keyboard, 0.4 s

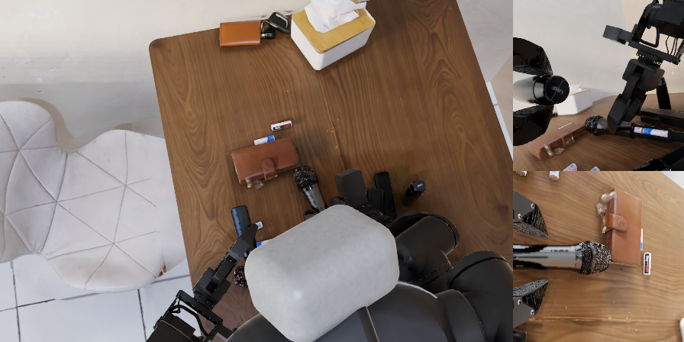R 143 1382 372, -33 81 48, 90 12 42, 56. L -10 1256 286, 56 10 82, -19 98 1, 35. Camera 1408, 0 95 31, 100 0 0

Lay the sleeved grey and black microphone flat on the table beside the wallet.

R> a3 f7 w4 x4 L> x35
